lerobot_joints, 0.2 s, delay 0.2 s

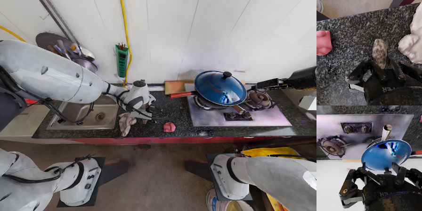R joints -6 -63 -6 -161 -2 126 -11, 345 -513 389, 46 0 -89, 0 100 1, 88. L joints -32 23 -11 -129 -1 146 -35, 358 90 26, -14 2 -99, 16 99 0, 42. Camera 68 -1 714, 50 -2 -87, -2 -100 1
{"right_j1.pos": -5.7, "right_j2.pos": -63.0, "right_j3.pos": -6.4, "right_j4.pos": -161.2, "right_j5.pos": -1.7, "right_j6.pos": 126.1, "right_j7.pos": -11.5, "right_grip.pos": 100, "left_j1.pos": -32.4, "left_j2.pos": 23.3, "left_j3.pos": -10.8, "left_j4.pos": -129.4, "left_j5.pos": -1.1, "left_j6.pos": 146.0, "left_j7.pos": -34.7, "left_grip.pos": 48}

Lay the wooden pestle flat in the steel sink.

{"right_j1.pos": -5.7, "right_j2.pos": -63.0, "right_j3.pos": -6.4, "right_j4.pos": -161.2, "right_j5.pos": -1.7, "right_j6.pos": 126.1, "right_j7.pos": -11.5, "right_grip.pos": 100, "left_j1.pos": -32.4, "left_j2.pos": 23.4, "left_j3.pos": -10.7, "left_j4.pos": -129.4, "left_j5.pos": -1.1, "left_j6.pos": 146.1, "left_j7.pos": -34.7, "left_grip.pos": 73}
